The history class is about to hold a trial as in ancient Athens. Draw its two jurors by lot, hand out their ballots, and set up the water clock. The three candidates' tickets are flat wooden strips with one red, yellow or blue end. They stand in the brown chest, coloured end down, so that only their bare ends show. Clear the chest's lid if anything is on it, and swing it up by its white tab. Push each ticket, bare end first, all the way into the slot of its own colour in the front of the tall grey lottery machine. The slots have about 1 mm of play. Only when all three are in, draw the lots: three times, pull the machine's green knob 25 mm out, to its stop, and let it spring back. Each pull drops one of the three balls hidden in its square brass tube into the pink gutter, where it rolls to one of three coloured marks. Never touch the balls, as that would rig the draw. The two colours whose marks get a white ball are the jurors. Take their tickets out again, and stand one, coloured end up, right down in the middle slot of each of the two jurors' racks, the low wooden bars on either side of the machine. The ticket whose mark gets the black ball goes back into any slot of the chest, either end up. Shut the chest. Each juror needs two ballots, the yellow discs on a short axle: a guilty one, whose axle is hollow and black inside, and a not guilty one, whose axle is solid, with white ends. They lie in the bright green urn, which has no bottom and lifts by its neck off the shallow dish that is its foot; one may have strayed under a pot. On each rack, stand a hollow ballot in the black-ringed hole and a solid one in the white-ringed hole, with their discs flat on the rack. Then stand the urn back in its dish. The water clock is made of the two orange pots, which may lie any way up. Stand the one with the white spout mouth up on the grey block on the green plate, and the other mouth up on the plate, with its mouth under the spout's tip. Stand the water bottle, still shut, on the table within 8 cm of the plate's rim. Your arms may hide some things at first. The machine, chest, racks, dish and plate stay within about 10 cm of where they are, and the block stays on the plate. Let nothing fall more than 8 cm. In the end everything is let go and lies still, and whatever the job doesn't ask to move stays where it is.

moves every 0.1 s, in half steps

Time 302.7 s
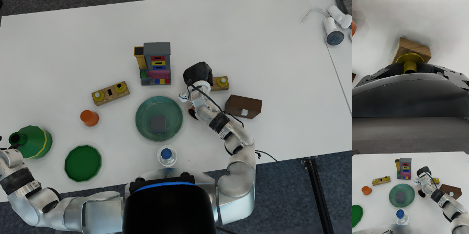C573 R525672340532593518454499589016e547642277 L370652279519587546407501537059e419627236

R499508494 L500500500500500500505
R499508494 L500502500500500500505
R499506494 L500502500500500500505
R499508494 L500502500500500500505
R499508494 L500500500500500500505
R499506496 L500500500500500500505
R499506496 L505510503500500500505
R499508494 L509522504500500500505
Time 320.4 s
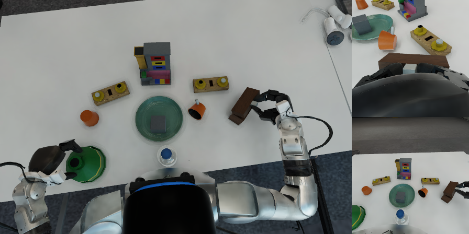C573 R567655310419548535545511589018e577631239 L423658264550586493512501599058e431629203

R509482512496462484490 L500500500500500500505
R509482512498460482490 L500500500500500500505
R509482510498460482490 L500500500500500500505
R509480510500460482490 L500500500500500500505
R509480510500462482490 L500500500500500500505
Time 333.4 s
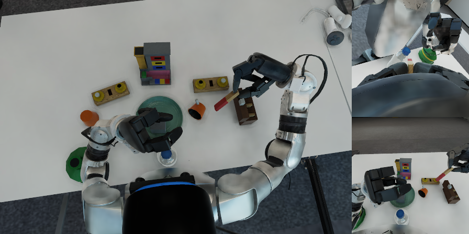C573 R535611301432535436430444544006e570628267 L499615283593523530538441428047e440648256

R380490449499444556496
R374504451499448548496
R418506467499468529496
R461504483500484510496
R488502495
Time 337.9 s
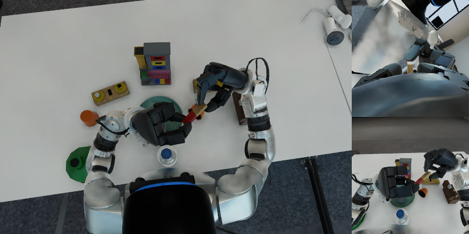C573 R517611294444519419437427527022e561638271 L507617285593530522537442427020e445646263

R500500500500500500506
R500500500500500500505
R514496521500500500505
R529490540500500500505
R526494537499502502505
R515500519498504500505
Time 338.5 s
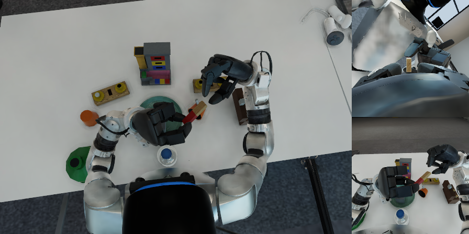C573 R520610298445519419437427526022e559635274 L507617285593530522537442427020e445646263

R505504505500502500505
R502502501500502500505
R502502501500502500505
R502502501500500500505
R502502501500500500505
R502502501500500500505
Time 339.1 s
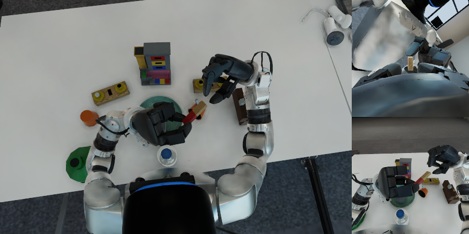C573 R521610299444518419437427527022e560635274 L507617285593530522537442427020e444645263

R500500500500500500505
R500500500500500500505
R539518509501514485500 L481522533495488520490
R580534517499528471500 L461542567489474540490
R605552525500542459500 L448556591486466553490
R608558527501548454500 L449556593486466553490
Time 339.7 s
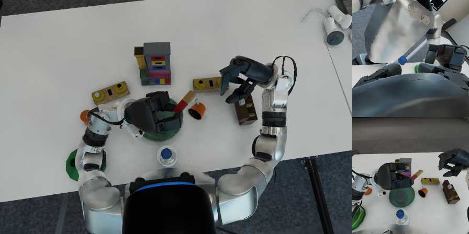C573 R534616302435529430431439538022e565632270 L501624297579552534560450438020e439640265

R599564527500552449500 L449558593484466553490
R593568524501556444500 L447562594485464555490
R584572524500556442496 L445566596483462558490
R580572523501556444500 L444564598486462559490
R574570525501556444500 L445562594485464557490
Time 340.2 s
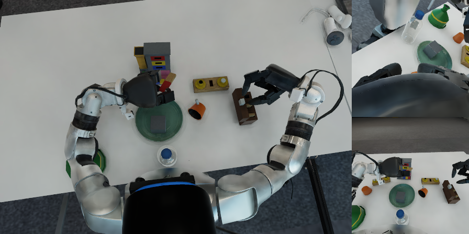C573 R552630306429555456432465565022e572628263 L491636315544579542587473459020e437630271

R570570524502556442500 L444560590487466555490
R563568521502556442500 L454550581488472542490
R557566521502554442500 L463538575491478531490
R545562524504554441500 L475520547496488517490
R539560525504556441500e514470455 L481510523499492511490
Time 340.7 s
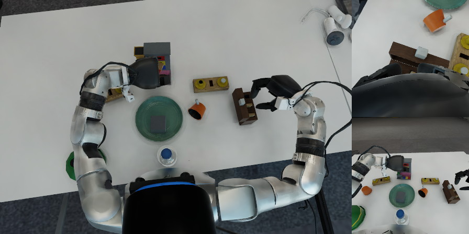C573 R566649311449585483460494591022e577624251 L483646332511591540597498477020e445620279

R520558522506556441495e511476468 L489500507
R502560518506556441495 L497492505
R497540511504538460500 L497492505
R506514507505520478500 L497490505
R513502501502508491500 L499492502
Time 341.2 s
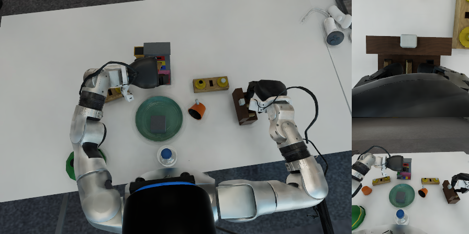C573 R565658313472596495485501599020e578623248 L482646333509591540598500478020e445619279

R511498501501504496500 L499494502
R510498500 L498496500
R510498500
R508498500
R507496502
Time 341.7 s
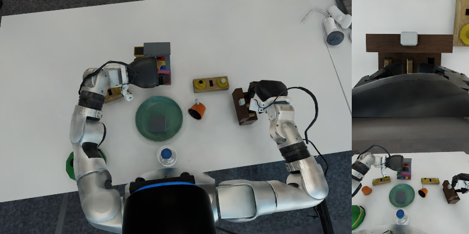C573 R566658313473596495486501599020e578623248 L482646333509591541598500478020e445619279

R504498501
hold
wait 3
L502500508
L503500514501498498490
L500502518
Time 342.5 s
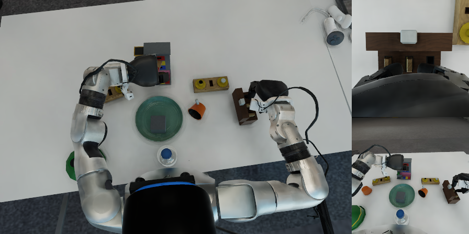C573 R566658313474596496486501599020e578623248 L483645334510591541598499478020e447618280

L498504517
L494502516
L491504513
L488504509
L489506505
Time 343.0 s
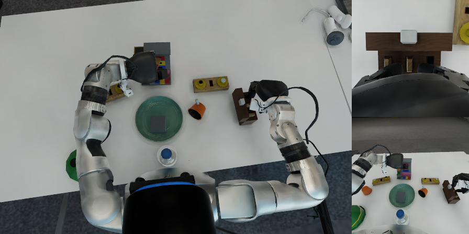C573 R566658313474596496486501599020e578623248 L481645337511590541598498479020e449617281

L497510505511490503490
L506514507521480501490
L512510507527476500490e456550472
L510504508527476500490e469540475
L510502508520480499490
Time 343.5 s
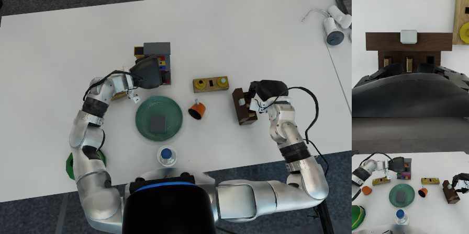C573 R566658313474596496486501599020e578623248 L483649337504584554600501491020e443625277

L508502508520480497490
L508504508522480497490
L508502508520482497490
L504500507514490499490
L501496504506496500490
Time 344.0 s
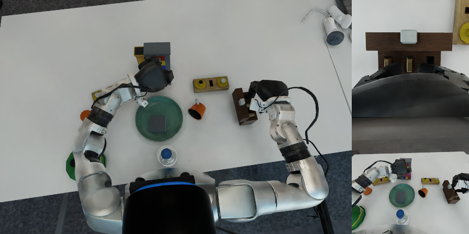C573 R566658313474596496486501599020e578623248 L484650338499578563600500502020e442631274

hold
hold
hold
hold
hold
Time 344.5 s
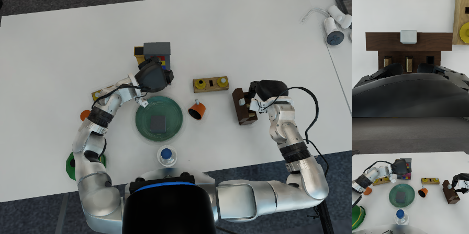C573 R566658313474596496486501599020e578623248 L484650338498577563600500502020e442631274

L502498508
L501498514501498498490
L502498516
L502498516
L501498512500500502515
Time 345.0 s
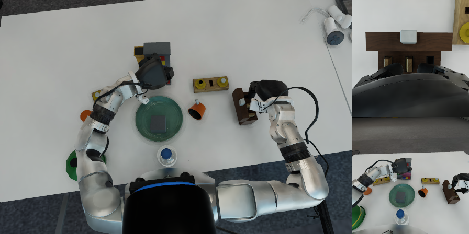C573 R566658313474596496486501599020e578622248 L485650341499577564600499504020e444630275

L501500506500500502515
L500502502500500502512
L500502500499500502508
L501504498499502502507
L501504498497502503506
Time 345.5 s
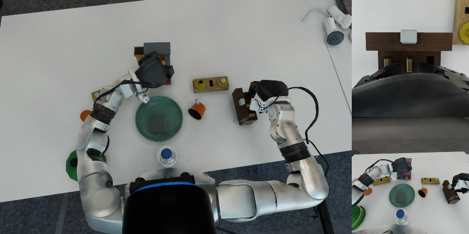C573 R566658313474596496486501599020e578622248 L485649341498576565600498505025e444630275

L501504498499502502506
L501506487498500500505
L503506479498500500505
L503506472500500498505
L503504472500500498505
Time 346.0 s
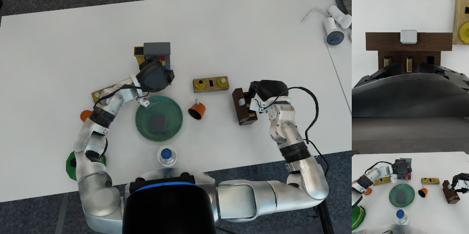C573 R566658313474596496486501599020e578622248 L485651339497577564600501504025e443631274

L501502481501500496505
L502498491501500496481
L500498498500500498481
L500498498500500498487
L498500499500500498495
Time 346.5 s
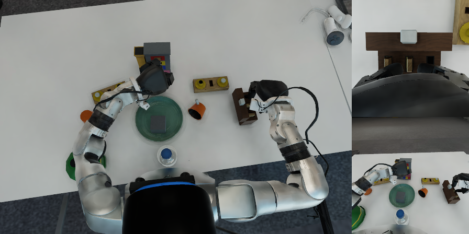C573 R566658313474596496486501599020e578622248 L485651336497576564600500504010e442632272

hold
hold
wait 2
L501500506
L501498512
L499500513
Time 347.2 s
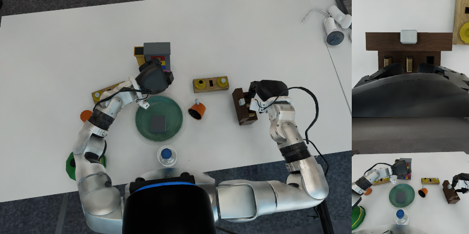C573 R566658313474596496486501599020e578622248 L485651337499577564600499504008e442632273

L499500513
L499500515
L499500513
L498500515
L496500517
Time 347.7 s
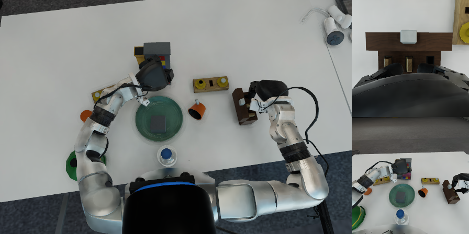C573 R566658313474596496486501599020e578622248 L486650339500577564600497503008e443631274

L498502515
L494502510
L492500508501496506500
L491500506501496506500
L491500506501496506500
L491500506501496506500
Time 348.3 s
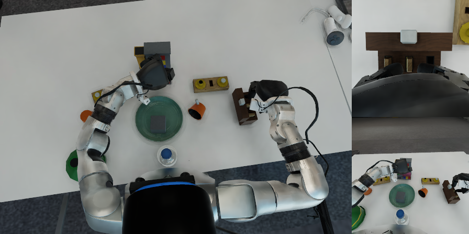C573 R566658313474596496486501599020e578622248 L486650340501577564600497502008e445630275

L491500506
L493500506
L493500504
L495502503
L494502501
R500500500500500500506 L494502483
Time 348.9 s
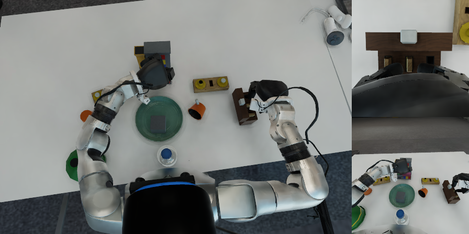C573 R566658313474596496486501599020e578622248 L486650340500577564600499502008e445630275

R500500500500500500506 L495502462
L498498467
L517490477500506494500
L519468454503522479505
L519450419507538463505
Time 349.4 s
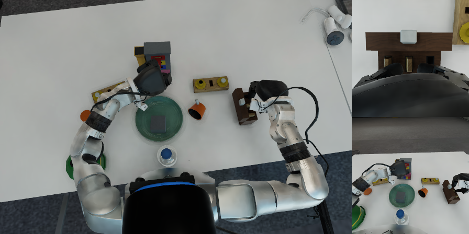C573 R567658313474596496486501599020e578622248 L483649333502576565600497501008e439633270

L526430390509550452510
L535422384510556450509
L533418383512556450514
L529420384510556450513
L527422384510554450517
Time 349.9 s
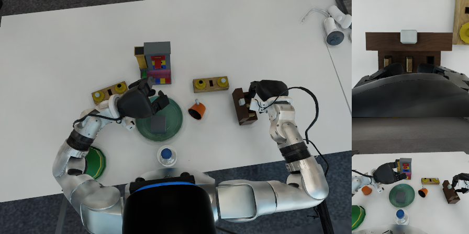C573 R567658313474596496486501599020e578622248 L488634311549562562587466465016e429634259

L524422383510554450515
L521424384510554450519
L519426384508554451516
L517428385508554451519
L514428383509554452515
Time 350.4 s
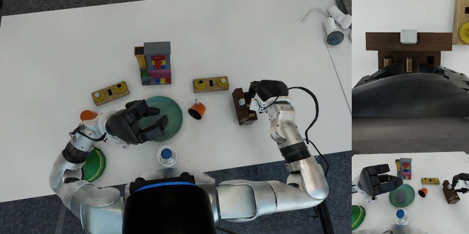C573 R567658313474596496486501599020e578622248 L492619290583536544556447437030e427636253

L509452419504536468512
L502478458498520484509
L500496484494508493508
L500500490495506495507
L500502492495506495506
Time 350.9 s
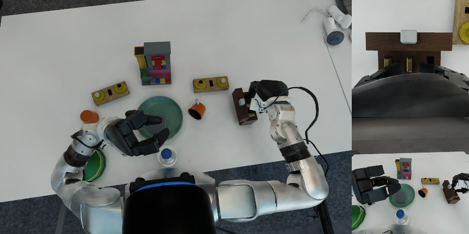C573 R567658313474596496486501599020e578622248 L493613281592523533540443428037e427637252

L499502494495504495506
L499502494495504497505
L499502496498502499505
L501500498500502500505
L500502498500502500505
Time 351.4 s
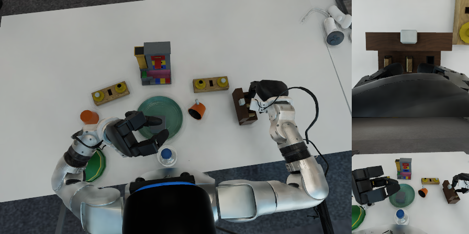C573 R567658313474596496486501599020e578622248 L493613280592522531538441429037e427638252

L500502500500502500505
L500500500500500500505
L500500502500498500505
L500500502500498500505
L500500500500500500505
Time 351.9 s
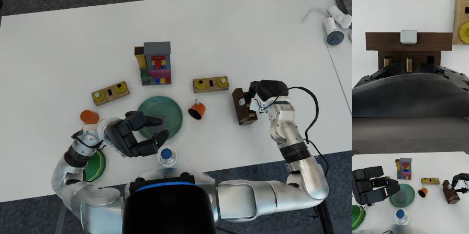C573 R566658313474596496486501599020e578623248 L493613280593522530537441428037e427638252

L500500500500500500505
R496510501 L500500500500500500505
R494522500 L500500500500500500505
R492532500 L500500500500500500505
R491536498 L500500500500500500505
R494524500 L500500500500500500505
R496512499 L500500500500500500505
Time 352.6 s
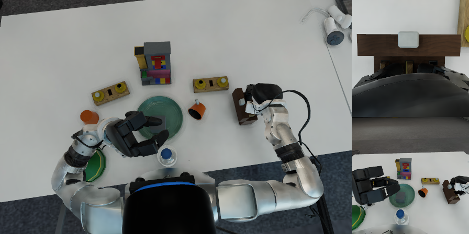C573 R565663313474596496486501599020e578626248 L493613280593522530537441428037e427638252

R498504500 L500500500500500500505
L500500500500500500505
R496502501500498500478 L500500500500500500505
R496502501500498500478 L500500500500500500505
R498502500500500500487 L500500500500500500505
